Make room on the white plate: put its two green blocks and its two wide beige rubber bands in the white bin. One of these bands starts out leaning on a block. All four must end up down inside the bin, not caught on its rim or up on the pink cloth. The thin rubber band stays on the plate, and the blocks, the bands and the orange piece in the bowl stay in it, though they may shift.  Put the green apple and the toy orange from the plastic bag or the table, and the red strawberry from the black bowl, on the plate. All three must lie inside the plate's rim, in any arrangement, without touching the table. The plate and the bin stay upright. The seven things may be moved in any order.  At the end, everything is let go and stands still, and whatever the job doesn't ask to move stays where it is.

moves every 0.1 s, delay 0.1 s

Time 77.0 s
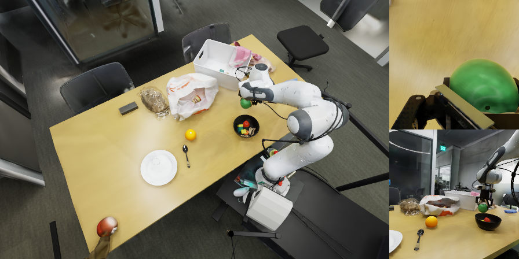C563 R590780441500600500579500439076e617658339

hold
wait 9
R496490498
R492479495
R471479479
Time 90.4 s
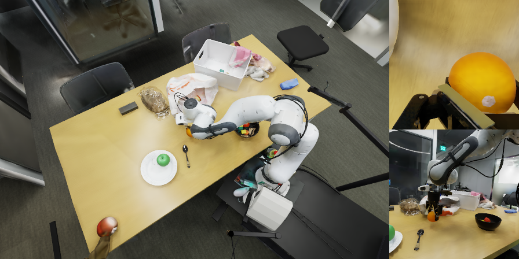C563 R496785387500600503575502433071e592664342

R494490495497500500490
R494490495497500500490
R494490496
R494492498
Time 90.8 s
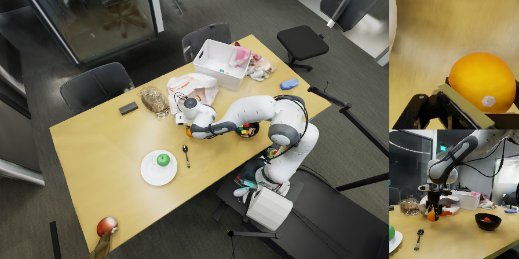C563 R496785386500600501574501433071e592664342

R496495499
R498499500
hold
hold
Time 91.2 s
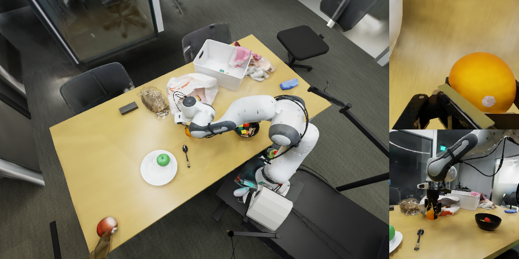C563 R494782386500600500574500433071e592663342

R500502501
R500502501
R500502501
hold
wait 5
